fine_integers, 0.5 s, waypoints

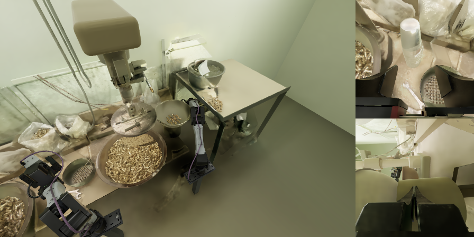R 499 -371 110, 43 89 -12, -3 -12 -99, 0. L 354 498 200, 86 42 -29, 44 -90 0, 87. Camera -324 30 999, 61 -34 -72, -48 -88 0
49862,-37107,11021,-16624,3632,-3526,0,35407,49802,20010,-22698,-5286,-16750,8700

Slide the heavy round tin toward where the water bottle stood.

47599,-33617,10989,-16566,3839,-2599,0,35408,49805,20011,-22696,-5286,-16749,8700
